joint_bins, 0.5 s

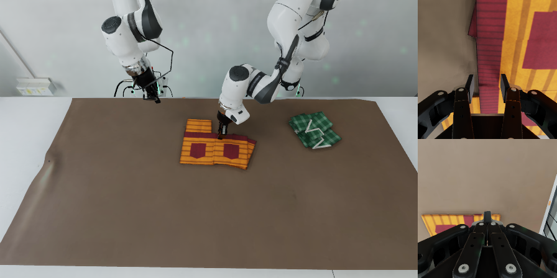R joints 13 -37 2 -154 18 120 100, 336 -258 161, 0 25 -97, -100 7 2, 0. L joints -30 9 -17 -128 -4 144 -125, 406 13 25, 1 -14 -99, 100 -7 2, 41. Camera 1052 -40 879, -59 0 -81, -1 100 1

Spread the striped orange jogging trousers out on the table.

128 128 128 128 128 128 128 0 129 127 127 127 127 129 129 0
